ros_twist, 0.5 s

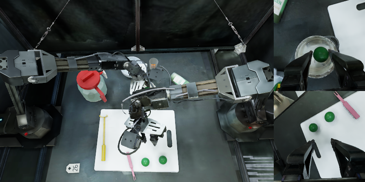R -107 -36 121, -50 -20 -84, 36 84 -41, 35. L 134 -39 86, -12 -44 -89, -96 28 0, 35. Camera -223 11 811, 44 0 -90, -3 -100 -1

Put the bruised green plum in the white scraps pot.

right_twist: {linear: {x: -0.026, y: 0.066, z: -0.057}, angular: {x: 0.28, y: 0.45, z: 0.47}}
right_gripper: {position: 0.034}
left_twist: {linear: {x: 0.001, y: -0.003, z: -0.001}, angular: {x: 0.00, y: 0.00, z: 0.01}}
left_gripper: {position: 0.031}
